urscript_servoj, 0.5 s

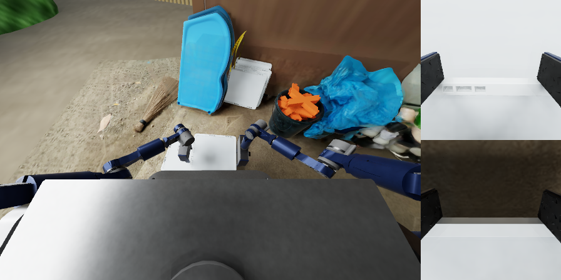R joints -58 82 35 -59 32 76 135, 430 -182 73, -1 0 -100, -100 9 1, 86. L joints -110 -101 144 -58 -11 78 -137, 456 138 77, -1 -1 -100, 100 -9 -1, 86. Torso joints 13. Base. Camera 119 -2 906, 47 0 -88, 0 -100 0
servoj([-1.0081, 1.4286, 0.6023, -1.0319, 0.5594, 1.3230, 2.3613]) # right
rq_move(0) # right
servoj([-1.9131, -1.7590, 2.5170, -1.0101, -0.1861, 1.3675, -2.3934]) # left
rq_move(0) # left
set_torso([0.013])
set_base([0.000, 0.000, 0.0000])

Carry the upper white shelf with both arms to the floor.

servoj([-1.0081, 1.4280, 0.6026, -1.0313, 0.5595, 1.3224, 2.3592]) # right
servoj([-1.9131, -1.7598, 2.5170, -1.0093, -0.1864, 1.3673, -2.3945]) # left
set_base([-0.001, -0.025, 0.0000])
